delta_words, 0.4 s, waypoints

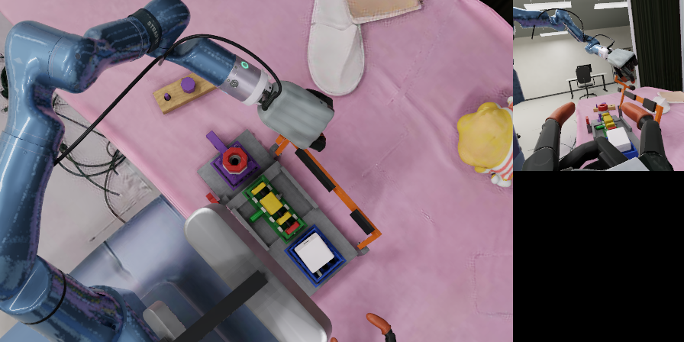R 154 1166 -79, -51 -15 84, 83 17 53, 60, tips 29 91 127, 23 142 141, 4 69 73, -14 77 68, -33 79 67. L 79 1185 268, 23 94 26, 74 1 -68, 51, tips -17 87 127, -3 131 151, 7 71 81, 25 77 72, 45 80 77. Camera 1374, 0 99 15, 100 0 0

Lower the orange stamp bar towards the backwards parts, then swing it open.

R right 0 open 6t500501499i500499500r500500500 L right 7 down 28 away 4 cw 1 close 3i500500500l500500500
